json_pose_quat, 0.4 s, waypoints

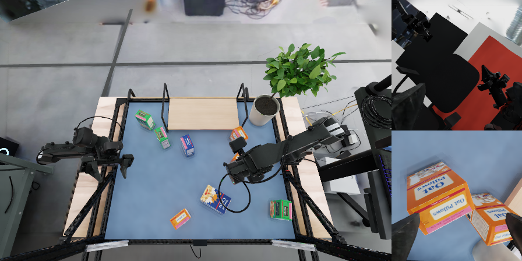R -41 -185 164, 35 6 -93, 82 47 34, 79. L -141 316 266, -83 -51 23, -26 72 65, 80. Camera -252 15 920, 41 0 -91, 0 -100 0
{"right": {"position": [-0.041, -0.185, 0.164], "rotation": [0.140, 0.502, 0.846, 0.116], "gripper": 0.079}, "left": {"position": [-0.141, 0.316, 0.266], "rotation": [0.782, 0.368, -0.498, -0.071], "gripper": 0.080}}

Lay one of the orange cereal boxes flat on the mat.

{"right": {"position": [-0.043, -0.187, 0.141], "rotation": [0.108, 0.404, 0.908, -0.036], "gripper": 0.080}, "left": {"position": [-0.142, 0.316, 0.266]}}
